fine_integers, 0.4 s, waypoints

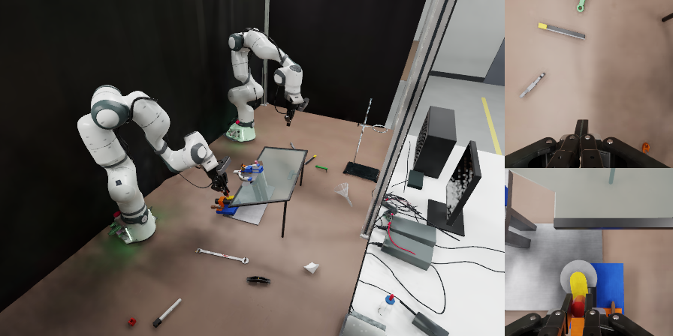R 297 -194 144, 45 8 -89, 15 -99 -1, 17. L 381 401 281, -5 1 -100, 4 -100 -1, 1. Camera 954 -1103 1122, -39 70 -60, 88 48 0
29651,-19374,14446,-30020,-2304,-7283,1674,38053,40093,28134,-31261,-631,799,71

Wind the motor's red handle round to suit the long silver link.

28657,-18028,14209,-30048,-2306,-7192,0,38062,40098,28141,-31254,-635,808,48
